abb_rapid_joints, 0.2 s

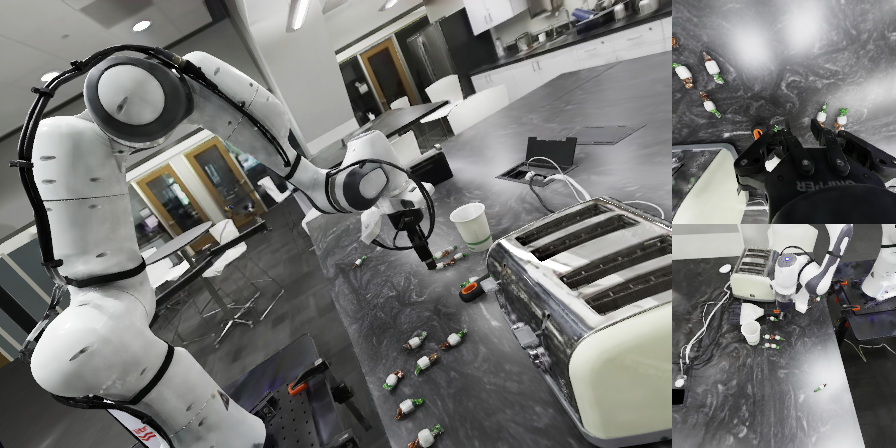R joints 4 27 10 -124 -9 153 42, 557 139 79, 3 2 -100, 40 92 3, 42. Camera 309 -533 512, 13 94 -31, 84 -27 -47
MoveAbsJ [3.9,27.4,9.5,-124.0,-8.6,153.5,42.5], vmax, fine, tool0;
g_MoveTo 42.0;

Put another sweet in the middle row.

MoveAbsJ [7.7,31.8,8.5,-116.5,-9.0,148.4,47.7], vmax, fine, tool0;
g_MoveTo 42.2;
